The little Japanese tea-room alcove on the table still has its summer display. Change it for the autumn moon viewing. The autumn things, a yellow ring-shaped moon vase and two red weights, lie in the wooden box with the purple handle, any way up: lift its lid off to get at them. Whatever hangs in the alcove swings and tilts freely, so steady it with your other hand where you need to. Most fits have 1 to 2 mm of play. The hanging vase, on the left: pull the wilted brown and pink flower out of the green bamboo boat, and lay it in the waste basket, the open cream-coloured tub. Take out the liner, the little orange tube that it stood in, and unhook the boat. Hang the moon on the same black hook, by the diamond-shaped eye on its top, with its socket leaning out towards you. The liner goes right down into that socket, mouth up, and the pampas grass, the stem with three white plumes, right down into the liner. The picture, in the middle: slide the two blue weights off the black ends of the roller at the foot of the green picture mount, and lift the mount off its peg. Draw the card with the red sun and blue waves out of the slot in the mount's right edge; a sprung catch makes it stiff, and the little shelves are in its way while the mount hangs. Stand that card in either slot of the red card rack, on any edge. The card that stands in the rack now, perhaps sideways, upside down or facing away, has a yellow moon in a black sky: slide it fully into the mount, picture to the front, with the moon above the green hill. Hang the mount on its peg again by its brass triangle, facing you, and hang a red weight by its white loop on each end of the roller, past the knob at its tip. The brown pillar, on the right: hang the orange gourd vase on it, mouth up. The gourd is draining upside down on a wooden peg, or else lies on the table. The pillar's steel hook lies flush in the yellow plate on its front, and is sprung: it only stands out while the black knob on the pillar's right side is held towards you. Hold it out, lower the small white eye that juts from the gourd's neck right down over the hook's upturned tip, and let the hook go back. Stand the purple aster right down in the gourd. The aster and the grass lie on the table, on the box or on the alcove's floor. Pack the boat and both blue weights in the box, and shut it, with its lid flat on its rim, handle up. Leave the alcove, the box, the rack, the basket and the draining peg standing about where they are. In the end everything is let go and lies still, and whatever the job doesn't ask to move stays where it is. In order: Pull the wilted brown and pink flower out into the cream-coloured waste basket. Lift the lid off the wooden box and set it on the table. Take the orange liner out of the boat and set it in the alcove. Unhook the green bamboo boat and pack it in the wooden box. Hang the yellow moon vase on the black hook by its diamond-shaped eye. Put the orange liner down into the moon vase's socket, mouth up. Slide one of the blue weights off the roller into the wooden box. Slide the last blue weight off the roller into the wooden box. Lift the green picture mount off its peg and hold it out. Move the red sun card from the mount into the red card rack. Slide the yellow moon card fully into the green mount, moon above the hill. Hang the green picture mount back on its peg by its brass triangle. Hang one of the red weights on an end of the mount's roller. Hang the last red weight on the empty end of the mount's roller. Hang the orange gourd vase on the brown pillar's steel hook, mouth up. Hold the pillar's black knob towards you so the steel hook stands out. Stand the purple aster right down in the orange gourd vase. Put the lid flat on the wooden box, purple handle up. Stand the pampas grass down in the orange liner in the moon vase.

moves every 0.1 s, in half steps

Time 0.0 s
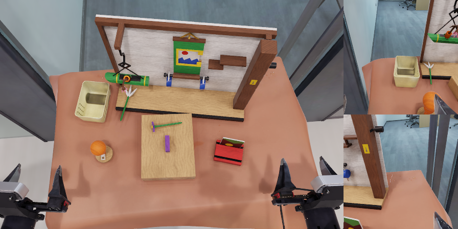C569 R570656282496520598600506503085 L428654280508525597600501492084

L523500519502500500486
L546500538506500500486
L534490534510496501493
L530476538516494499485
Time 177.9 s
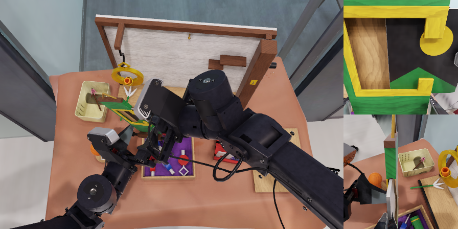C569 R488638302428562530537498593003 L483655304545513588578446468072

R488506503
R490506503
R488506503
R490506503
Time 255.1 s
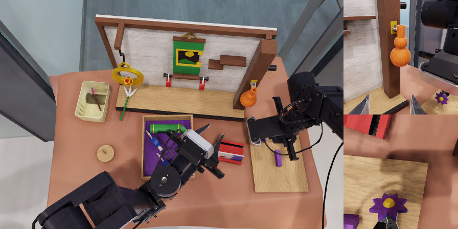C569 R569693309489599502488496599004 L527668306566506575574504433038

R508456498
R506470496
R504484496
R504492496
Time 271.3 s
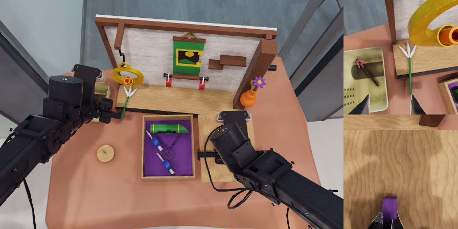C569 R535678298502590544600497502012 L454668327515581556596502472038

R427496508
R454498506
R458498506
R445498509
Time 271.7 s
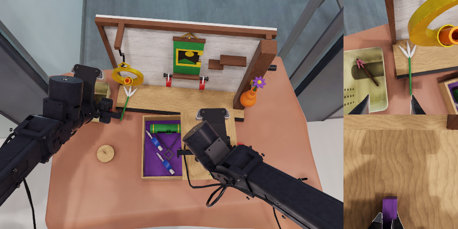C569 R523678299501590544600498502012 L454668327515581556596502472038

R429496508
R454498506
R458502508
R447506509
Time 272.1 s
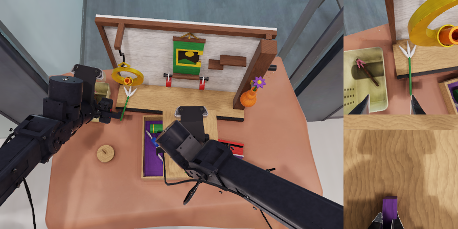C569 R509678301501590544600498502012 L454668327515581556596502472038

R438506507
R456504506
R474512507502502498490
R482518507
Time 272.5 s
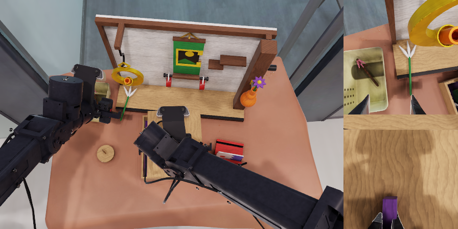C569 R500681302501590543600498502012 L454668327515581556596502472038

R480518505
R480512507
R486508507
R490508507
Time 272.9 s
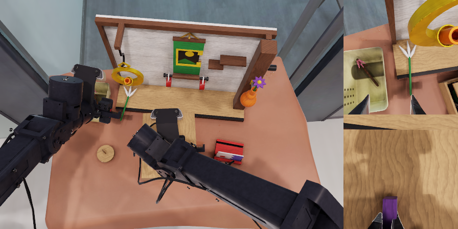C569 R496684302501590543600498502012 L454668327515581556596502472038

R492504508
R496506506
R500508506
R502512506
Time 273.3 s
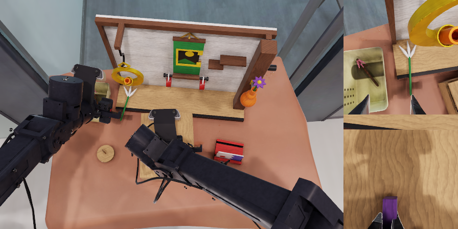C569 R495686302500590544600498502012 L454668327515581556596502472038

R504510504
R504504504
R504498504
R504500504
R504500504
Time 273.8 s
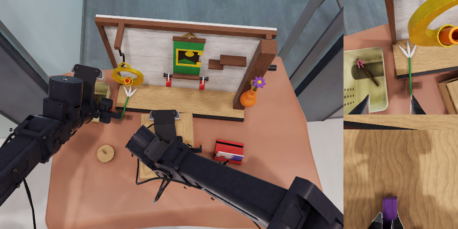C569 R495687302501590544600498502012 L454668327515581556596502472038

R504500504
hold
hold
hold
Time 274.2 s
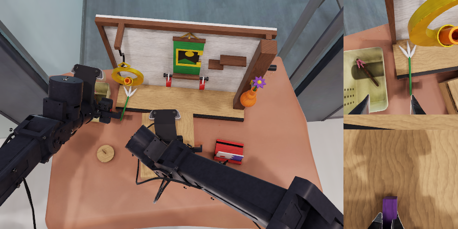C569 R495687303502589545600497502012 L454668327515581556596502472038

hold
R500504500498500500490
R500510500496500500490
R500512500
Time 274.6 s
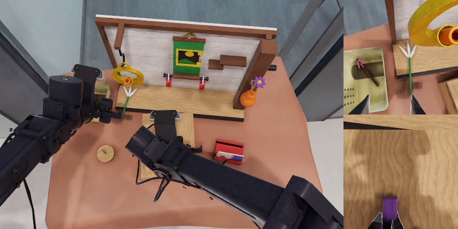C569 R496688302503590544600496502012 L454668327515581556596502472038

R500510500
R496508500
R498510500
R498508498
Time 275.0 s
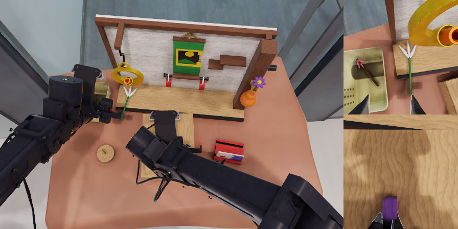C569 R495689303502590544600497501012 L454668327515581556596502472038

R498504498
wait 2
R498496498
R498492498
R500486498
R500482498
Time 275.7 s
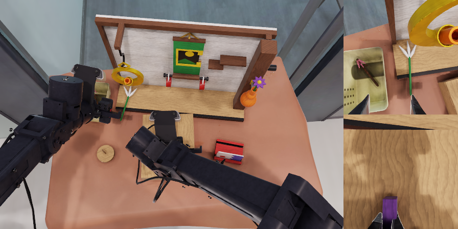C569 R495689302503590543600496501012 L454668327515581556596502472038

R500484498
R498486500
R498490500
R498490500
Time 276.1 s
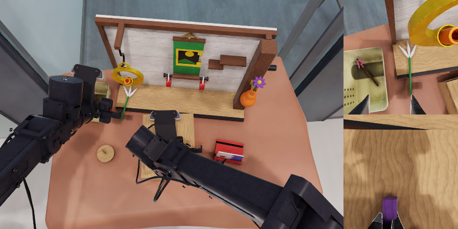C569 R496688302503590543600496501012 L454668327515581556596502472038

R498490500
R498490500
R498492502
R500496502
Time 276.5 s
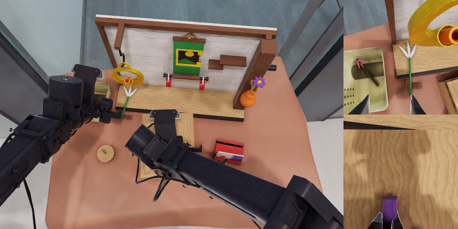C569 R495687302502590543600497502012 L454668327515581556596502472038

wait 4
R500504500
R498508502498502500490
R498512502
R500514500
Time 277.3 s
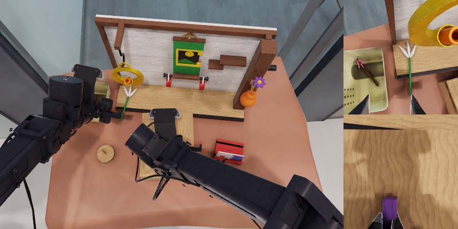C569 R495687303502590543600498501012 L454668327515581556596502472038

R500518498
R500520500
R500518500
R502512500
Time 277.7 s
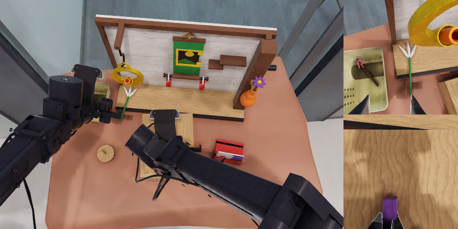C569 R495689303502590543600497501012 L454668327515581556596502472038

R502510500
R502510498
R502508500
R500508500
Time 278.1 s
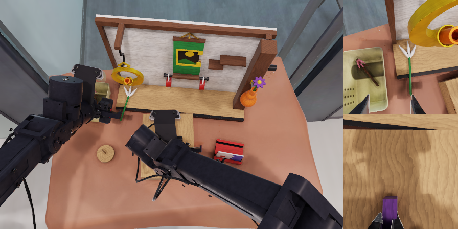C569 R495689303502591542600497501012 L454668327515581556596502472038

R500506500
R500504500
R500504500
hold
hold
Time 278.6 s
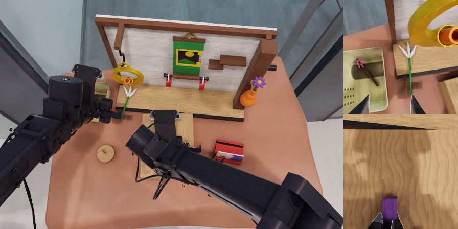C569 R495689303502590543600498501012 L454668327515581556596502472038

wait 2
R502496498
R502492498
R502486498
R502482498
R500484498
R500486500
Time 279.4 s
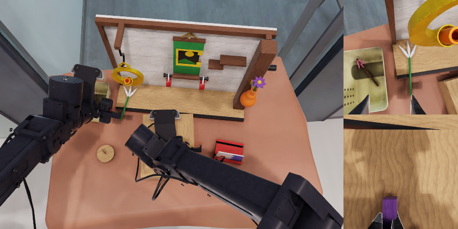C569 R495689303503591542600497501012 L454668327515581556596502472038

R500486500
R500486500
R500486500
R500486500
R498490502
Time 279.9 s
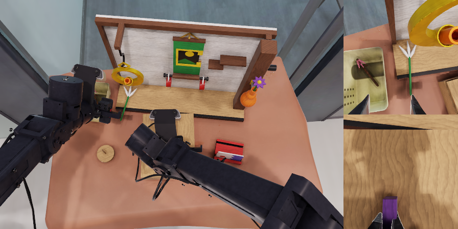C569 R495688302503591542600497501012 L454668327515581556596502472038

R498494502
R498496502
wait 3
R500500504
R498502506
R498504508502500500490
